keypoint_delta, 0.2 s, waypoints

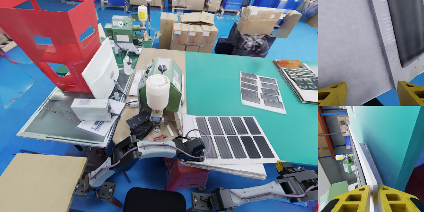R 735 838 294, -14 28 95, 1 96 -28, 8. L 243 816 315, 56 81 17, 83 -52 -21, 53. Camera 888, 3 76 65, 100 -3 0

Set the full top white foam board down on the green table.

R502499496508500501508492504 L494520501489516495474510495
